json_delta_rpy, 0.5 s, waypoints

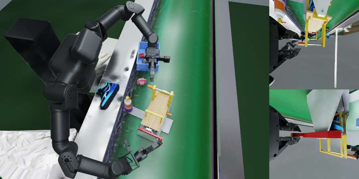R 530 -250 175, 72 70 1, -1 0 100, 20. L 401 115 311, 16 -99 1, -2 0 100, 38. Camera 441 -513 1197, -13 50 -86, 97 24 -1

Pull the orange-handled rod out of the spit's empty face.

{"right": {"position": {"x": 0.4, "y": -1.8, "z": -1.8}, "rotation": {"roll": 0.0, "pitch": 0.2, "yaw": -0.4}, "grip": 0.00}, "left": {"position": {"x": 3.7, "y": -58.1, "z": -1.5}, "rotation": {"roll": 0.1, "pitch": -1.1, "yaw": -0.7}, "grip": 0.31}}
